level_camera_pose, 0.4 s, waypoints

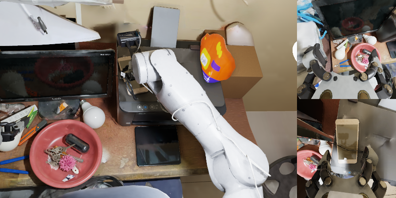R 85 805 505, -12 88 45, 95 -3 31, 90. L -263 732 297, 6 56 82, 100 1 -7, 121. Camera 1037, 15 88 45, 99 -16 0
R521701376488588545595497531090 L434683324506556582600501493121

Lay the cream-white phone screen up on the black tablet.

R521709377489588546595497530090
